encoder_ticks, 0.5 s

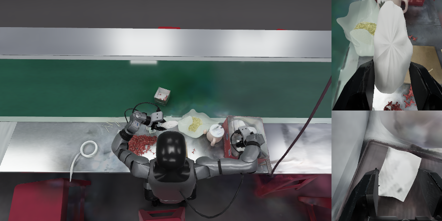R joints -56 -109 79 13 69 34 47, 187 -399 94, 20 8 -98, 30 -96 -1, 46. L joints -53 53 -14 -25 -29 61 -71, 254 38 178, 2 -82 -57, -100 -4 2, 38. Camera -183 35 1167, 47 0 -88, 2 -100 1
1414,813,2944,2199,2828,2436,2582,46,1447,2650,1887,1761,1713,2744,1245,38

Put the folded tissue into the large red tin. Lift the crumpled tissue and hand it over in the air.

1416,809,2943,2197,2823,2451,2577,22,1446,2652,1885,1761,1711,2743,1248,13
